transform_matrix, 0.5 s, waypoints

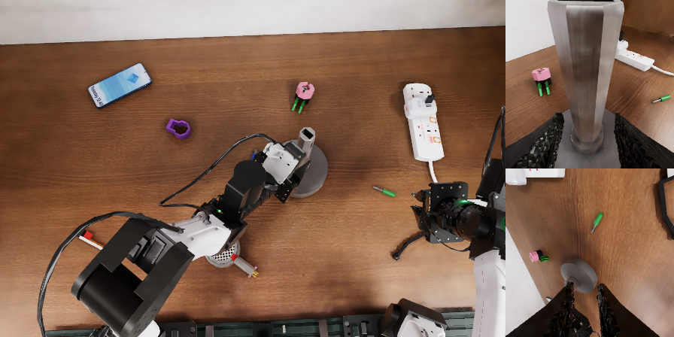R 229 -287 176, 48 16 -86, -88 4 -48, 20. L 351 -74 122, 64 -70 -31, -74 -67 0, 50. Camera 33 24 906, 35 0 -94, -4 -100 -1
right matrix: 0.048 -0.875 0.482 0.229 -0.986 0.035 0.163 -0.287 -0.160 -0.483 -0.861 0.176; gripper: 0.020
left matrix: 0.210 -0.739 0.640 0.351 -0.233 -0.674 -0.701 -0.074 0.950 -0.002 -0.314 0.122; gripper: 0.050

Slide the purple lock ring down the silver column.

right matrix: 0.051 -0.875 0.482 0.229 -0.986 0.033 0.164 -0.287 -0.160 -0.483 -0.861 0.176
left matrix: 0.249 -0.740 0.625 0.334 -0.272 -0.673 -0.688 -0.055 0.929 0.001 -0.369 0.113; gripper: 0.051
